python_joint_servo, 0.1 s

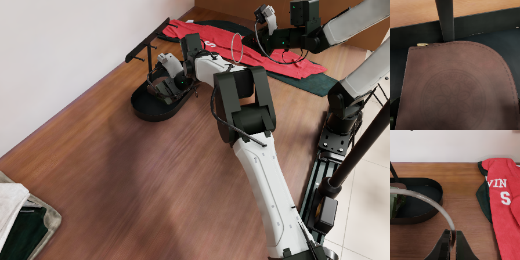R joints -31 72 21 29 -29 -11, 337 -356 146, 95 0 -32, 0 -100 -1, 4. L joints -46 158 136 -28 -24 -25, 515 -170 18, 70 -13 -71, -19 -98 -1, 95. Camera 98 427 600, 32 -60 -73, -88 -47 0
right.servo_j([-0.546, 1.254, 0.366, 0.511, -0.509, -0.195])
right.gripper.move(0.004)
left.servo_j([-0.799, 2.763, 2.368, -0.489, -0.412, -0.443])
left.gripper.move(0.095)

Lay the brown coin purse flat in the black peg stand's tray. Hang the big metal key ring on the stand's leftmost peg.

right.gripper.move(0.000)
left.servo_j([-0.801, 2.733, 2.367, -0.512, -0.429, -0.453])
left.gripper.move(0.096)
